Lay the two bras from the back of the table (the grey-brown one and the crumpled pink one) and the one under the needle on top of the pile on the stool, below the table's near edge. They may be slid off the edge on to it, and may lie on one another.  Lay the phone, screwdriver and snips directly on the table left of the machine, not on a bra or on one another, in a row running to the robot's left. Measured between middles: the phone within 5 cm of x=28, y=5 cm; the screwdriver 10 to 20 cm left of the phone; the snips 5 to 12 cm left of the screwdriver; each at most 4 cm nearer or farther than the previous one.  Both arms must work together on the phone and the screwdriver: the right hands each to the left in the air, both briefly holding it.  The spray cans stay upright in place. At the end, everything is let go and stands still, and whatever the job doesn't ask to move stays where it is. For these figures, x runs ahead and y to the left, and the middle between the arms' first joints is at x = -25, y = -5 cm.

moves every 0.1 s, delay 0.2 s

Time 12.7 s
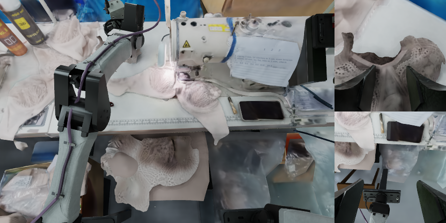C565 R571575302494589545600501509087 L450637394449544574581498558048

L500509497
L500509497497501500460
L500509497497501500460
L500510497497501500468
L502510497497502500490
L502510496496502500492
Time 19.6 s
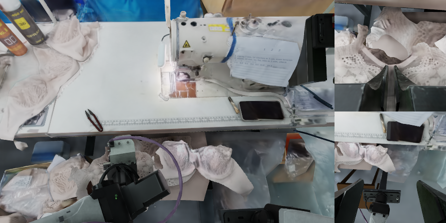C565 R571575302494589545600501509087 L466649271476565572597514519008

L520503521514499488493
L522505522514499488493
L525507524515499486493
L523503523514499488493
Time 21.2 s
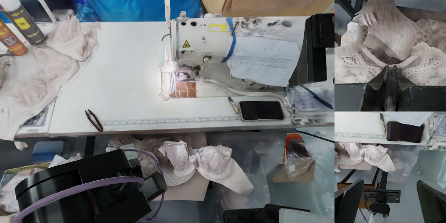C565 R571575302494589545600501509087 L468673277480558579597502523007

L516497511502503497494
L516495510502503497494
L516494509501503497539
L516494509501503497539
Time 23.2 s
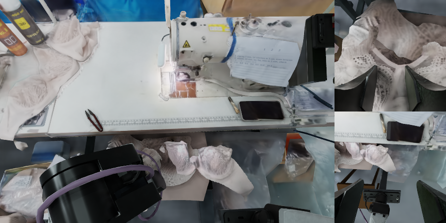C565 R571575302494589545600501509087 L466674278478556580597503524043

L515448507501502496500
L504440507499498497496
L494435507495494497500
L491428510494490496500
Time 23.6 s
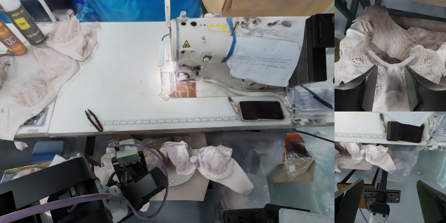C565 R571575302494589545600501509087 L470665279483559579597498523044

L489425509493489495500
L482432510491489496500
L475438512490488496500
L473449519491488495500
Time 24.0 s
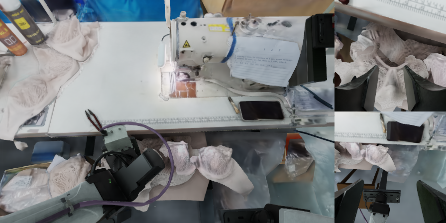C565 R571575302494589545600501509087 L467646282478564573594494533041

L476455525493491495500
L482460526497494494500
L484463530498495494500
L484465535499495494500
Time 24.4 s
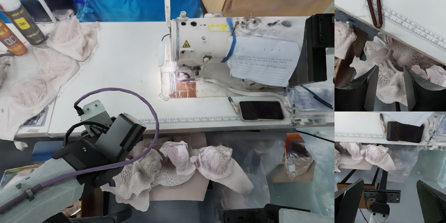C565 R571575302494589545600501509087 L457637288468574559586497551041

L483464539501494494500
L485466540503496495500
L487469536504498496500
L490471533505499497500
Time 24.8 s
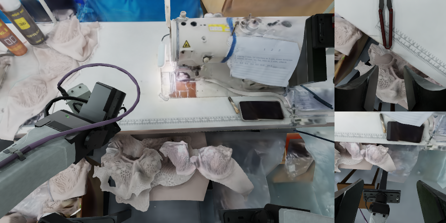C565 R571575302494589545600501509087 L449634296464580548579498561041

L493471528507501497500
L496472526508502498500
L497474525509503499500
L498474526510503499500
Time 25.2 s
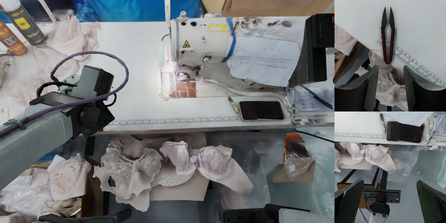C565 R571575302494589545600501509087 L444635301464583542576500565041

L498473528512503499500
L499471531514502499500
L500471533514502499500
L500471533514502499500
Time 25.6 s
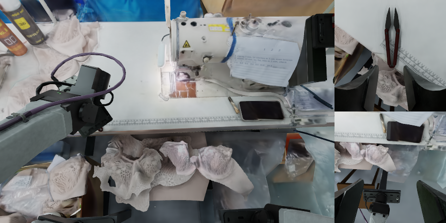C565 R571575302494589545600501509087 L442638301464585538576503565041

L500469532515502498500
L501466532516502498500
L503465531516502499500
L503465529515502499500
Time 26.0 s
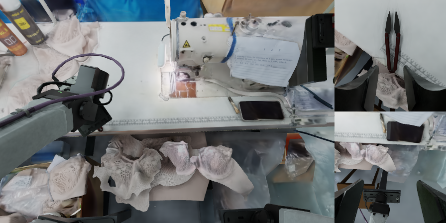C565 R571575302494589545600501509087 L441640302464586537576503565041

L503465528515502499500
L503465528515502499500
L503468524514502499500
L502474517511501499500
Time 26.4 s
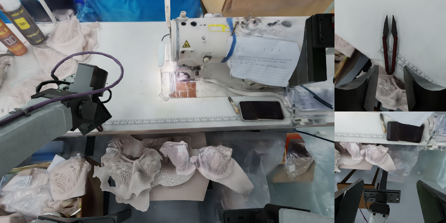C565 R571575302494589545600501509087 L441638304465585540577501564041

L500481509507501500500
L499490504503500500500
L499498501
hold
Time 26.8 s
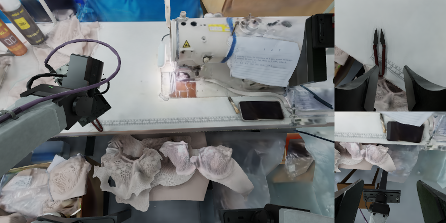C565 R571575302494589545600501509087 L442631310467580549578494563041

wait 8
L499501498
L499501498
L499501498
L499501498
L499501498
L499501498
L497503498
L495505497499499501500
L493507497
L493509497498499502500
L492511496498500503500
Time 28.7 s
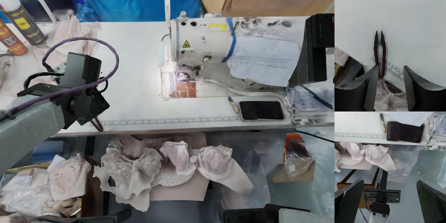C565 R571575302494589545600501509087 L441631310466580549577493563041

L495511496498501503500
L494513496498501503500
L493515495498500503500
L491517495497500503500
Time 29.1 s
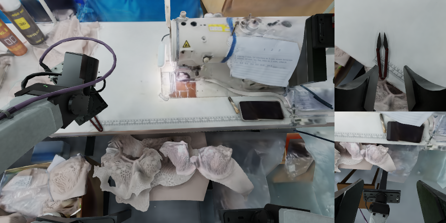C565 R571575302494589545600501509087 L440631310465580549576494564041

L490518494497500503500
L490518495497500504500
L492521494497501503500
L494522495497501503500
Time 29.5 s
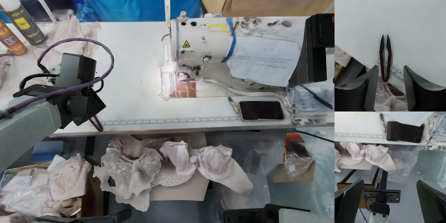C565 R571575302494589545600501509087 L438632310464580548576495565041

L495522495497501503500
L496522496498501503500
L496521496498501503500
L497521496498501502500
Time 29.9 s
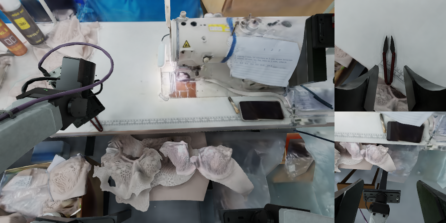C565 R571575302494589545600501509087 L436634309463580547575496566041

L497521497
L497521496
L498520496
L498520496
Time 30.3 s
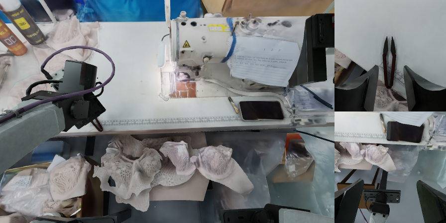C565 R571575302494589545600501509087 L436637309463580547575497566041

L498520496
L498520495498501502500
L498521494498501502500
L498521495
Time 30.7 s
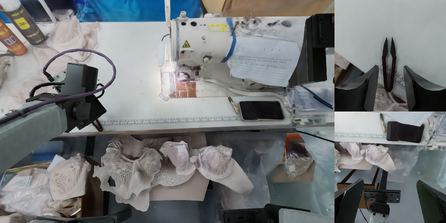C565 R571575302494589545600501509087 L436639309463580547575497566041

L498521495
L498521495
L498521495
L498520494
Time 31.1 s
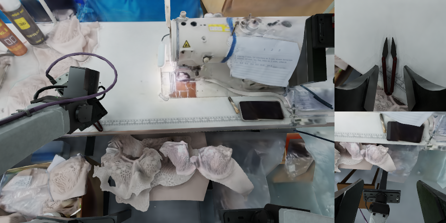C565 R571575302494589545600501509087 L436642309463580547575497566041

L498518495
L498516494
L498514494498501502460
L498514493498501502460
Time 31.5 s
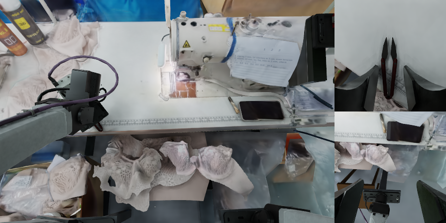C565 R571575302494589545600501509087 L436644310463580547575497566041

L499514493497501502479
L498514493497501502484
L499514492497501501484
L500500500500500500484
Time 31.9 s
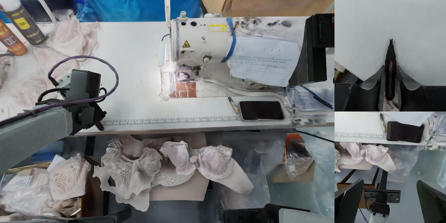C565 R571575302494589545600501509087 L436644310462579548575496566017

L500500500
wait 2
L500490499
L500480499
L500470500
L500461503501501500490
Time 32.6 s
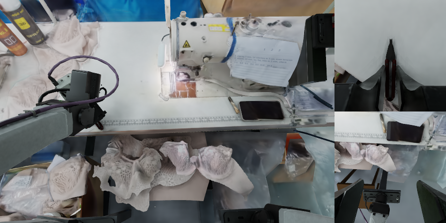C565 R571575302494589545600501509087 L435644311461578549575497566017

L497461513503507500490
L494466520502512500490
L491476528501519500490
L493482535500525499490
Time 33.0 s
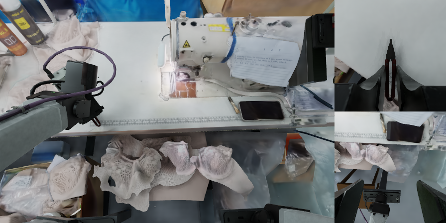C565 R571575302494589545600501509087 L434637312461578549576498564017

L496488541500530498490
L498491547501532498490
L499489550503533498490
L500486553505534498490
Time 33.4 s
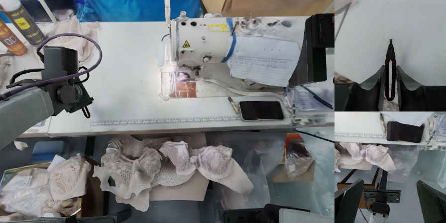C565 R571575302494589545600501509087 L428634320469580552586500550017

L499484553505534498490
L499484553505534497490
L500486551505534497490
L501488546504534497490
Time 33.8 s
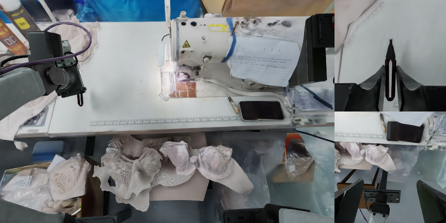C565 R571575302494589545600501509087 L423634333484580557596501526017

L503497537501530497490
L505505530500526497490
L508513520500519497490
L510516513500514496490
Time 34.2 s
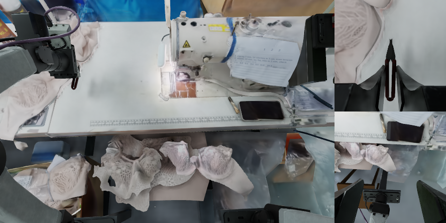C565 R571575302494589545600501509087 L419632348498578562600501502017

L510514511501510496490
L508506512502507496490
L507502513504506497490
L506498515506505497490
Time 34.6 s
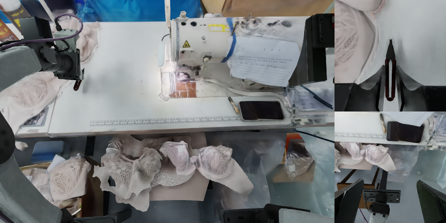C565 R571575302494589545600501509087 L419640349505581558600500492017

L506498515506504497490
L506498515506504497490
L506501513505504496490
L506503512505504496490
